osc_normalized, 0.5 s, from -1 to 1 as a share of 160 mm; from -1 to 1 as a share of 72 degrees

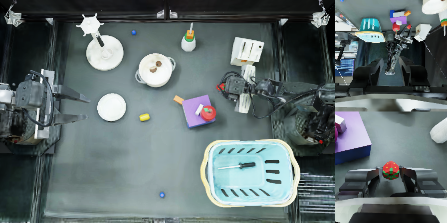R 136 -195 49, 31 63 -72, 95 -15 27, 26. L 5 199 290, 0 -89 -45, 100 0 0, 31. Camera -120 0 850, 21 0 -98, 0 -100 0

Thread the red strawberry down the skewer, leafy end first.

[0.138, 0.130, 0.012, 0.192, 0.093, -0.164, 1.00, 0.000, 0.000, 0.000, 0.000, 0.000, 0.000, -0.01]
